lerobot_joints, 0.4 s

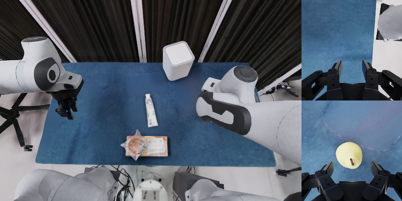R joints 8 -5 -8 -157 -3 152 -104, 398 -254 106, 0 -1 -100, 88 -48 1, 75. L joints -9 -15 29 -148 13 109 50, 287 380 187, -43 -4 -90, -90 -9 43, 40. Camera 116 -1 863, 36 6 -93, 10 -99 -2
{"right_j1.pos": 7.6, "right_j2.pos": -5.2, "right_j3.pos": -8.0, "right_j4.pos": -156.9, "right_j5.pos": -2.9, "right_j6.pos": 152.1, "right_j7.pos": -104.3, "right_grip.pos": 89, "left_j1.pos": -9.1, "left_j2.pos": -14.8, "left_j3.pos": 29.2, "left_j4.pos": -147.6, "left_j5.pos": 13.0, "left_j6.pos": 108.6, "left_j7.pos": 49.7, "left_grip.pos": 47}

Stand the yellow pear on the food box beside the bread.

{"right_j1.pos": 8.0, "right_j2.pos": 0.1, "right_j3.pos": -7.7, "right_j4.pos": -156.9, "right_j5.pos": -0.3, "right_j6.pos": 157.0, "right_j7.pos": -105.8, "right_grip.pos": 89, "left_j1.pos": -9.1, "left_j2.pos": -14.8, "left_j3.pos": 29.2, "left_j4.pos": -147.6, "left_j5.pos": 13.0, "left_j6.pos": 108.6, "left_j7.pos": 49.7, "left_grip.pos": 47}
